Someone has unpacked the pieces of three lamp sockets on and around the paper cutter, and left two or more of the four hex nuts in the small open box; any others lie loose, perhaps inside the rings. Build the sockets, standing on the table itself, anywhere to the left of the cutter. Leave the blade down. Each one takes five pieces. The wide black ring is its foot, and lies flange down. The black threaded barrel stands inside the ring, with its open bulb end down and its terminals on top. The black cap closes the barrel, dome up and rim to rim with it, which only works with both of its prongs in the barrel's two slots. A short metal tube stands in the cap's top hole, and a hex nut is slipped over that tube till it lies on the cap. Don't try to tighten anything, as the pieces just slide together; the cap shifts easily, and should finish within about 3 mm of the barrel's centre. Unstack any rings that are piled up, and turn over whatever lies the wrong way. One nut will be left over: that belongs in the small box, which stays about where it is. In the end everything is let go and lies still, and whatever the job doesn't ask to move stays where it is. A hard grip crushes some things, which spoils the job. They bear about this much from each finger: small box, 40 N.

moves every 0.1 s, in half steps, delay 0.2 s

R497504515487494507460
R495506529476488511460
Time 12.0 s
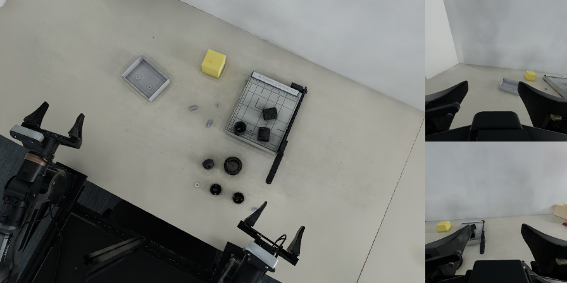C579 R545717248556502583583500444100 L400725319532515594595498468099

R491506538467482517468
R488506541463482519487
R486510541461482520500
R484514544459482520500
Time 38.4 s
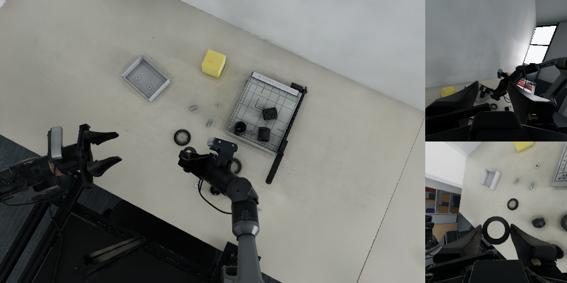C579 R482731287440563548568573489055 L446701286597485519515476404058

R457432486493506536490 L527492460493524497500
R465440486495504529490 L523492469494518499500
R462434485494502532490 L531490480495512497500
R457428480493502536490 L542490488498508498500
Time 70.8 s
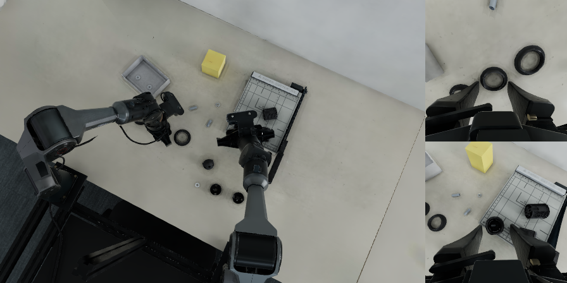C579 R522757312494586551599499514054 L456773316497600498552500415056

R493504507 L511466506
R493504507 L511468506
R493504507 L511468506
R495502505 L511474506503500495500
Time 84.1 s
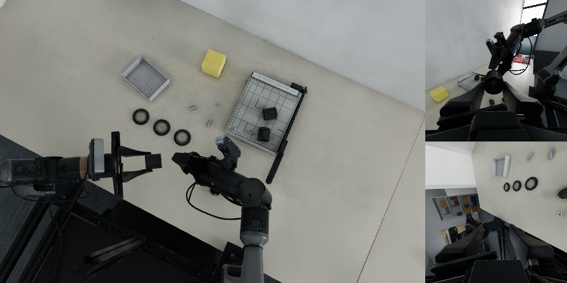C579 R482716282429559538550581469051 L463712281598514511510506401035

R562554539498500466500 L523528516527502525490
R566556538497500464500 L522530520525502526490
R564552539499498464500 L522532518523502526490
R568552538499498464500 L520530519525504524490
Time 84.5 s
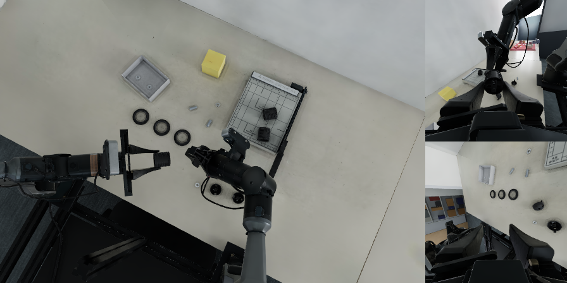C579 R491725287440572535565569468051 L467718284595528512506521402035

R574550537499496464500 L518532519527504525490
R568544534500496467500 L514528518523504524490
R572542533499496465500 L512530518523506526490
R576542534499496464500 L512532522523506526490
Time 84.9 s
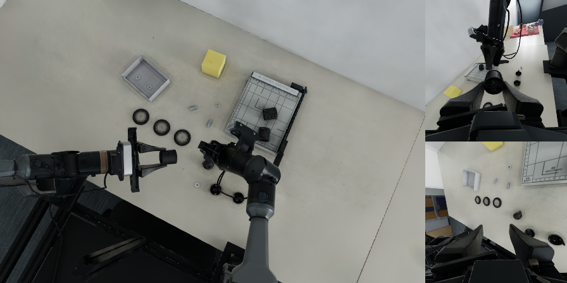C579 R502733291454583531578554469051 L470723286591539514499535407035

R572538533499496465500 L512530520521506524490
R576538534499494465500 L510532519523508526490
R580538536499494465500 L508534519524510528490
R575534532500494467500 L508530519521508526490
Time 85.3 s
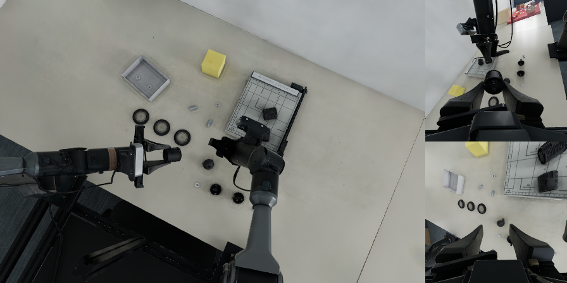C579 R512740294469591527588539471051 L472728288586549515490545411035

R577532532500494467500 L506530519519510527490
R582532533499492465500 L504532520519512527490
R577528532500492467500 L504530520519510525490
R580528534499490465500 L502530520517512525490
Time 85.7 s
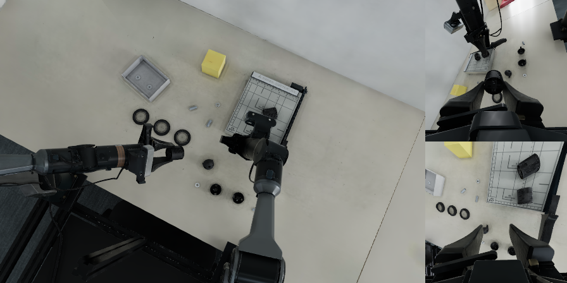C579 R524746298484596524594523475051 L473733291578560516478552418035

R584526535499488464500 L500532520517514525490
R578524534500490467500 L499528518515512524490
R552514525502494479500 L498532519515514528490
R526506519502498489500 L498536521516516532490
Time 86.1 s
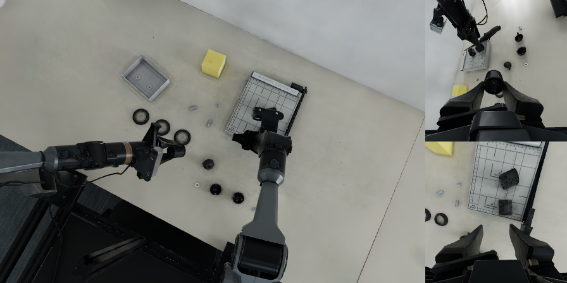C579 R536750301500598520598504481051 L473739293571569517463556426035

R511500516503500495500 L494542523517520535490
R507498515 L492544524517522535490
R504500511 L490542522515524536490
R504502511 L488542521513524536490
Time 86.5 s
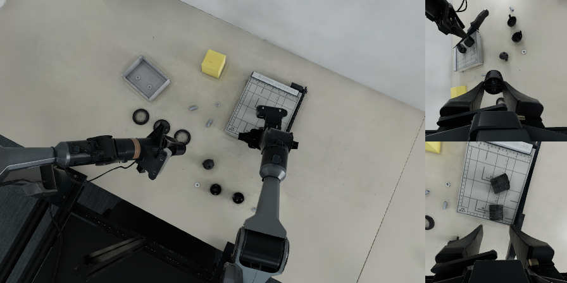C579 R539751302503598520598501482051 L473745296560579517446555436035

R504500509 L486542521511524537490
R503500507 L484542521511526537490
R501498506 L481538520509524535490
L481534520508520529490
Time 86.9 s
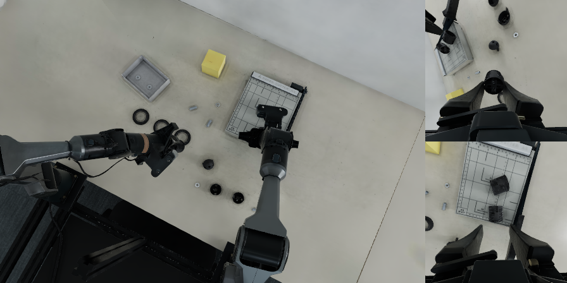C579 R540751303504598521598500482051 L471752299546588515427546449035

L483526518505516524490
L487522515503510516490
L489518514502506512490
L490516512502504508490
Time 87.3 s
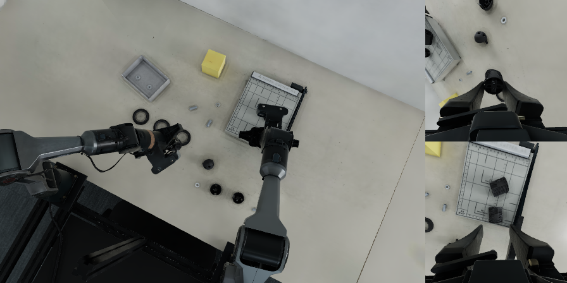C579 R540751303504598521598500482051 L469757302535593513417538458035

L490516514501504506490
L492514514501504506490
L494514511
L495508507
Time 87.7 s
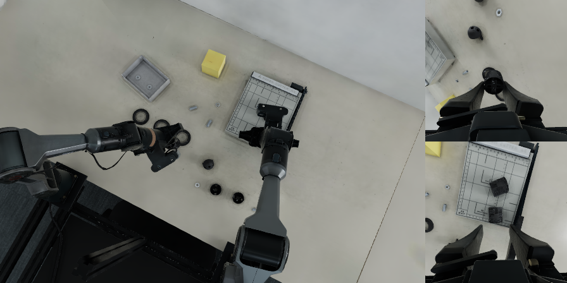C579 R540751303504598521598500482051 L468760303533594513415535461035

L497504505
L496502503
L498502502
L496502503
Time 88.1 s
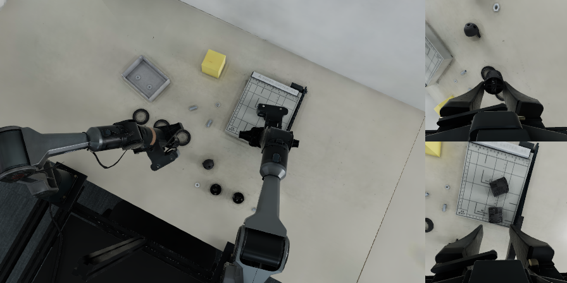C579 R540751303504598521598500482051 L468760304532594513414535462035

L496502503
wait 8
R499512506502496500500
R498522513504494499500
R498532513504494499500
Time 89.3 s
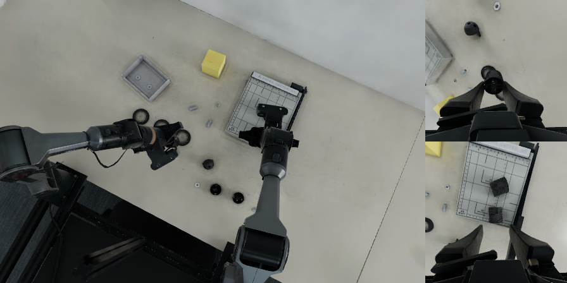C579 R540751303504598522598500482051 L467760304532594513415535461035

R496540509
R496532501
R496530501
R496528501
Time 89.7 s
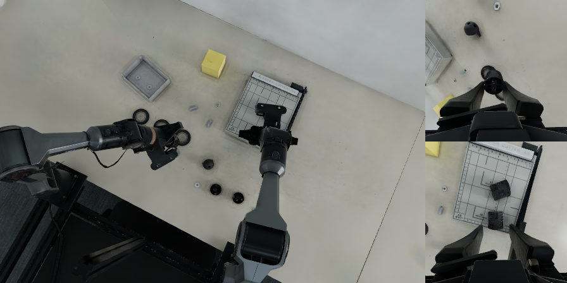C579 R540756306505597524599499484051 L467760304532594513415534461035

R496524499
R496522499
R496522499
R496522499
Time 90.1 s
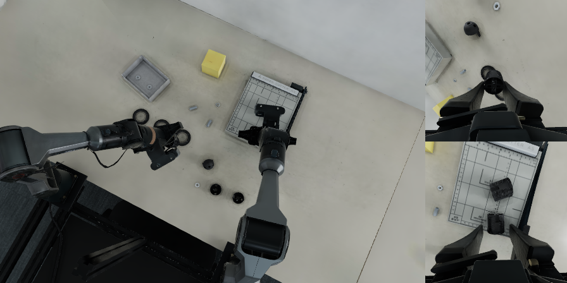C579 R540759307505597524599499484051 L467761304532594513415534461035

R495520497
R495520495496498503500
R495518493494498503500
R494514491
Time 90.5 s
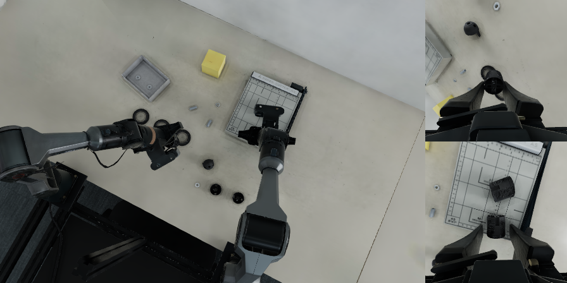C579 R540762307505597524599499485051 L467761304532594513415534461035

R497508493
R497504494498500502472
R497504494498500502472
R497504494498500502484
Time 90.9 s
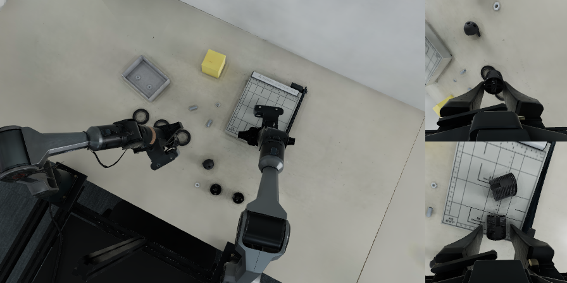C579 R540763307504597522599499485039 L467761304532594513415534461035

R497504494498500502488
R497504494498500502488
R499504494498500500488
R499504494
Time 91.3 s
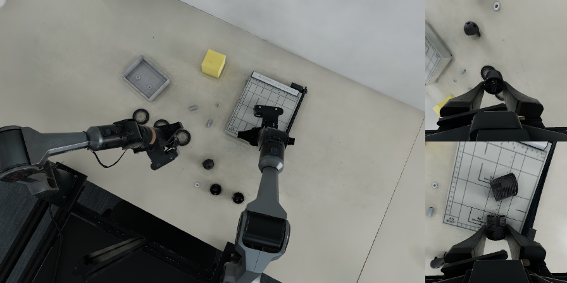C579 R540763307504597523599500485037 L467761304532594513415534461035

R499504494
R499504494
R499504494
R499502496
R499504496
R499504496
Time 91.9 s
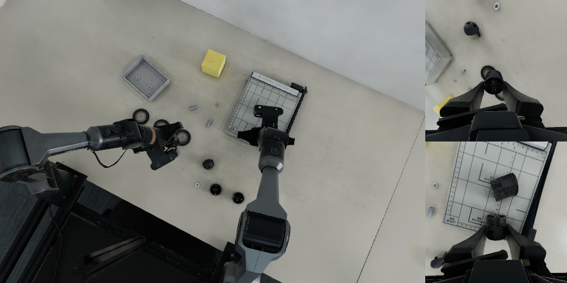C579 R540763307504597523599500485037 L467761304532594513415534461035

R499504496
R499502496
R499502496
R499502496
R499502496
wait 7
L508500509502502500490
L513500516502504498490
L523500524
L532500528501500494490
L528498521501498494490
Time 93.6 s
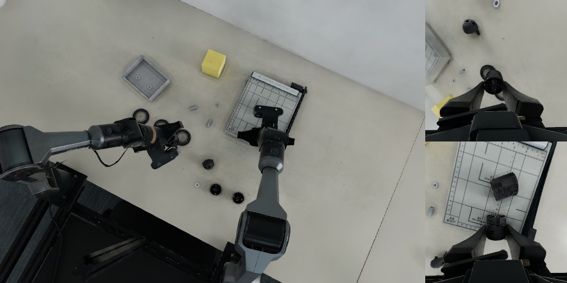C579 R540763307504597523599500485036 L468762306531594512414534462035

L528500517501498494490
L529502515503500495490
L525500514503500495490
L523502512503500495490
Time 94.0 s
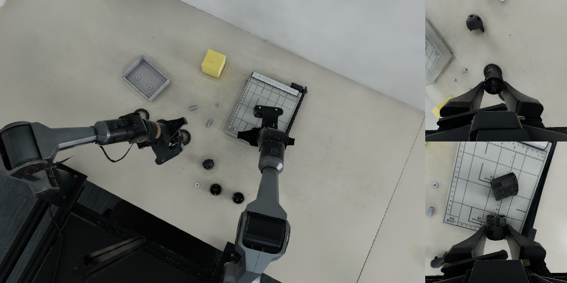C579 R540763307504597523599500485036 L471763308532594512414534461035

L523502512503500495490
L520500510503500493490
L518502509503500493490
L514502508503500495490
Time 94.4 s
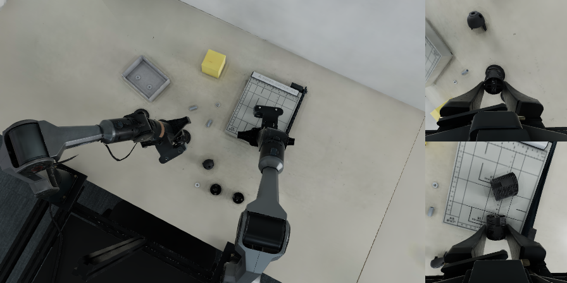C579 R540763307504597523599500485036 L473765309532594512414534461035

L511504506
L509504504
L509502504
L507500503
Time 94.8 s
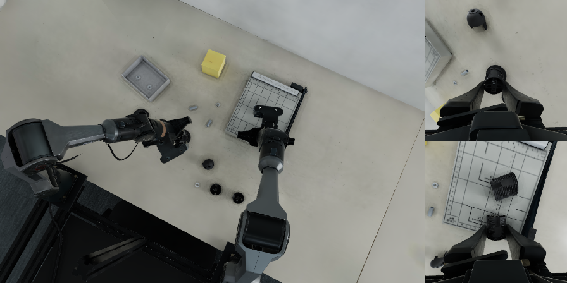C579 R540763307504597523599500485036 L473766310532594512414534461035

L505500503
L504500501
L504498501
L504498501
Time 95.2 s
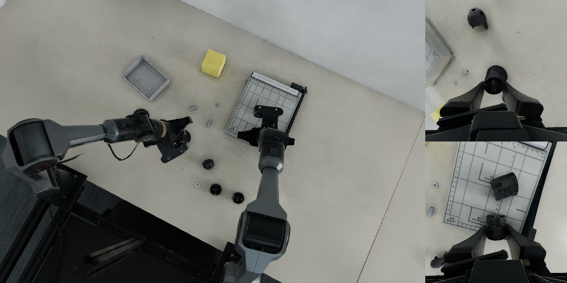C579 R540763307504597523599500485036 L474766310533594512415535461035

L504498501
hold
hold
hold
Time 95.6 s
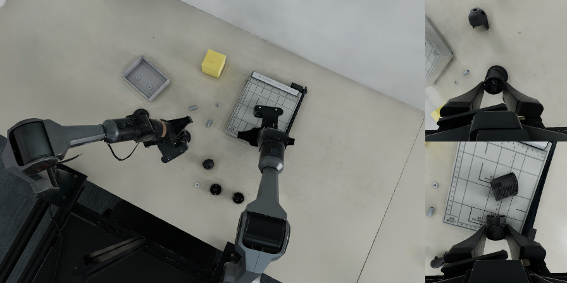C579 R540763307504597523599500485036 L474766310534593513415536461035

hold
R500474500 L498500500
R502454498
R504442497 L498498500
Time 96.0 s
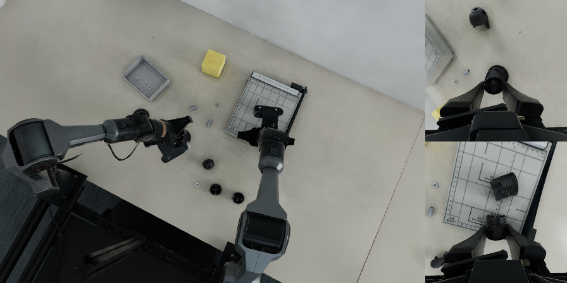C579 R540763306504597523599500485036 L474766310534593513415536461035

R506444509 L496498499
R510450522512502498490 L491498498
R512458528513502495490 L491498496
R511460526513502495490 L491496498
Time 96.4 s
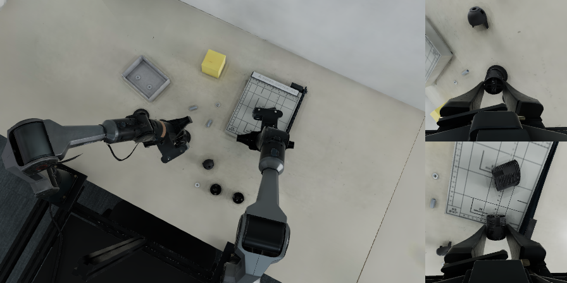C579 R538761302502599516599501486036 L473767310533594513415535461035

R511462526513500495490 L493494497500502500490
R509462527513500495490 L491496498498502502490
R508468523512500498490 L491498496498502509490
R507480515508500498490 L486500492495500515490
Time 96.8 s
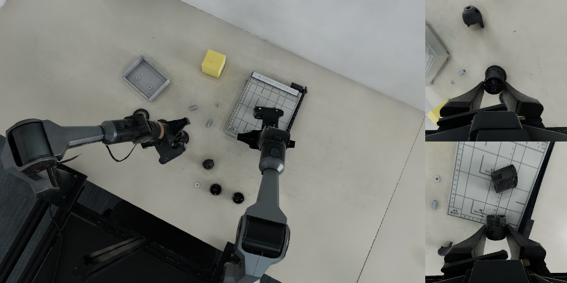C579 R539759304503598518599500485036 L472768309532594513415535461035

R503490507 L491500494492500520490
L495502497492500520490
L497504496490500522490
L500504498490500522490
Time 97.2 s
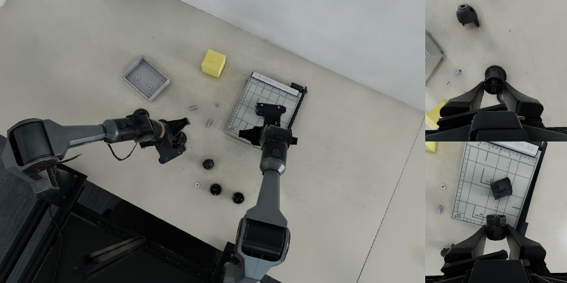C579 R540756306503598521599500485036 L470768309524596510412526460035

L500504498490500522490
L500504498492500522490
L500502498492500522490
L500502498492500522490
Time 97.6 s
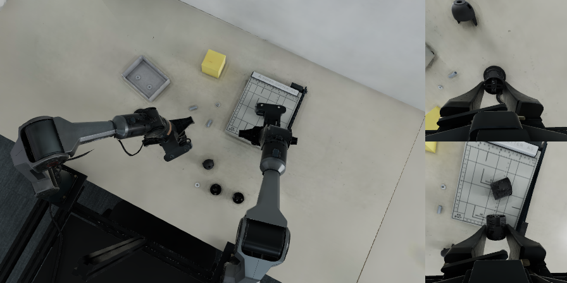C579 R540756306503598521599500485036 L471768309514599505410515459035

L504500497492500520490
L506500497493500516490
L510498498496502509490
L512498500
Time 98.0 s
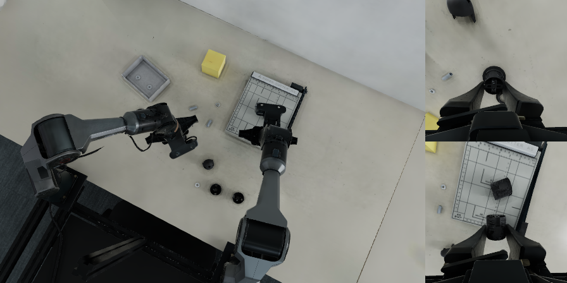C579 R540756306503598521599500485036 L472769310504600501409504458035

L508498498
L504498497
L501498494
L501498494
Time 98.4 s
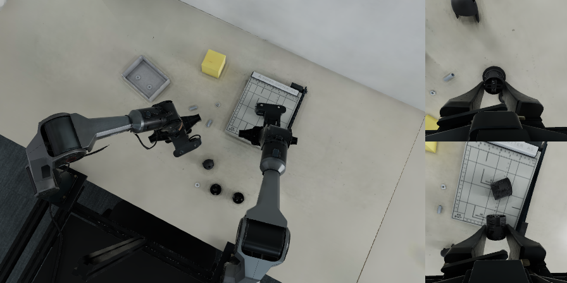C579 R540756306503598521599500485036 L473769310503600501409503458035

L499498494
L499498496
hold
hold
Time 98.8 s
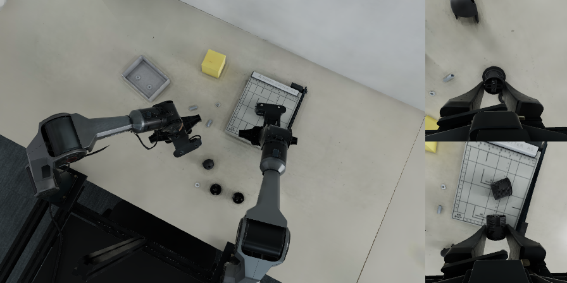C579 R540756306503598521599500485036 L473769310502600500409502459035

hold
hold
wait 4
L500500500500500500520
L500500500500500500520
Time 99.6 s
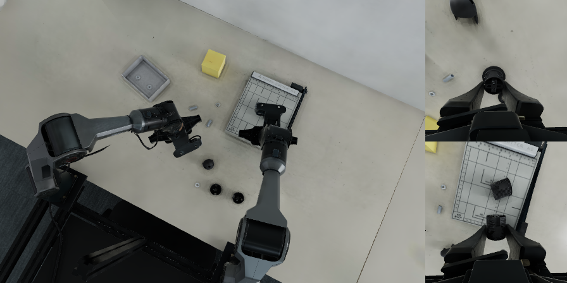C579 R540756306503598521599500485036 L473769310502600500409502459035

L500500500500500500513
hold
hold
hold
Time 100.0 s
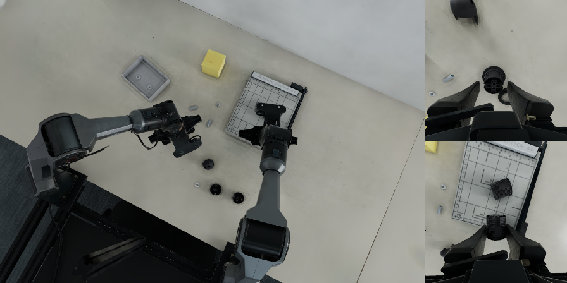C579 R540756306503598522599500485036 L473769310502600500409502459054

R492498500508492490490
R484496503517484482490
R476494501524476477490 L498490498
R469494500526474477490 L493478495499500504500
R465492497526472479490 L491460494496494503500
R463488497527472481490 L493444493494490501500
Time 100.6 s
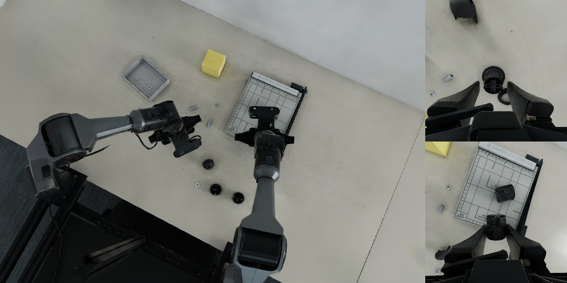C579 R537754306510593534599491496036 L473768310501600500409500459054

R456488494527470483490 L502442491491480494500
R452488493528468485490 L510448488486470490500
R443488491526466489490 L511462484480462490500
R439488487527466493490 L509472484476458490500
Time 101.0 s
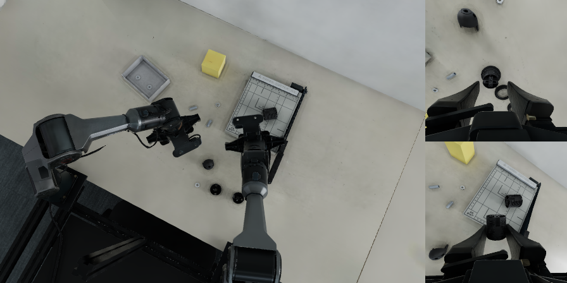C579 R530751306512585551597480511036 L473761307501600495411499454054

R433488482525464493490 L507478482474454491500
R431488479525464493490 L509478482474454491500
R430488473526464495490 L509476482472454491500
R429486469526464495490 L507476482470454493500
